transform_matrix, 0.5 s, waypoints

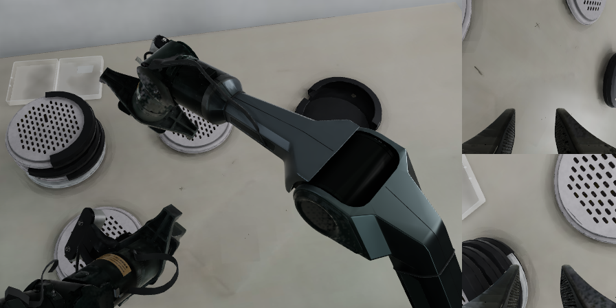R 454 48 112, 39 27 -88, -49 -75 -45, 34. L 236 26 93, 53 -45 -72, 42 -59 69, 33. Camera 7 -28 709, 50 -8 -86, -16 -99 0
right matrix: 0.778 -0.490 0.394 0.454 -0.607 -0.747 0.270 0.048 0.162 -0.449 -0.878 0.112; gripper: 0.034
left matrix: 0.733 0.425 0.531 0.236 0.669 -0.587 -0.455 0.026 0.118 0.689 -0.715 0.093; gripper: 0.033

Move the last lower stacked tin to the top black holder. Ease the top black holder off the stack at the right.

right matrix: 0.442 -0.865 0.236 0.448 -0.897 -0.426 0.118 -0.131 -0.002 -0.264 -0.965 0.088
left matrix: 0.859 0.378 0.346 0.278 0.485 -0.817 -0.311 0.149 0.165 0.435 -0.885 0.063
